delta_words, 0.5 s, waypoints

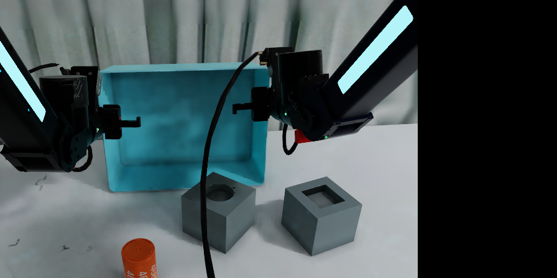R 116 287 687, -14 29 95, -99 1 -15, 26. L -202 308 657, 1 26 97, -100 0 1, 26. Camera 470, 0 48 88, 100 0 0

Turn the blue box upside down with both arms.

R left 2 up 19 near 8 tipnear 20 ccw 1 tipright 3 open 1 L right 1 up 33 near 4 tipnear 22 open 1
